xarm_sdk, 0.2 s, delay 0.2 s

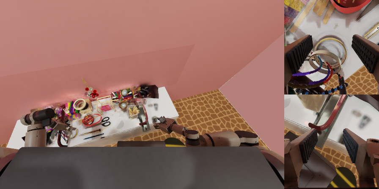R 344 -111 165, 44 37 -82, 64 -76 0, 40. L 322 559 80, 12 -6 -99, -47 -88 -1, 59. Base. Head 0 58. Camera 129 -2 878, 53 -1 -85, 0 -100 0
right.set_servo_cartesian([343.6, -111.1, 164.8, -179.9, -34.9, 40.1])
right.set_gripper_position(446)
left.set_servo_cartesian([321.9, 558.7, 79.7, -179.7, -7.5, -28.0])
left.set_gripper_position(661)
base.move(0.0, 0.0, 0.0)
head.move(0.0, 57.9)

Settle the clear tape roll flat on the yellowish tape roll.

right.set_servo_cartesian([343.7, -110.8, 165.0, -180.0, -34.9, 40.2])
right.set_gripper_position(447)
left.set_servo_cartesian([291.2, 561.5, 82.0, -179.8, -12.7, -6.6])
left.set_gripper_position(674)
